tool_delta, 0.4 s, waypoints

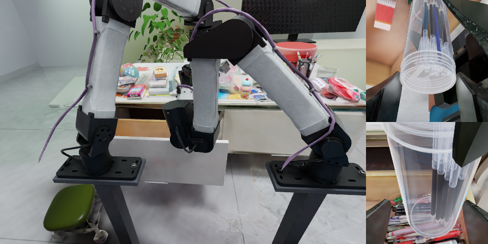R 9 363 593, 15 5 99, 99 -1 -15, 72. L 12 266 598, 1 100 -1, 43 -2 -90, 55. Camera 819, -2 54 84, 100 4 0

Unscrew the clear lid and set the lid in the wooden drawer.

R501498505499500500499 L499496498500499457487
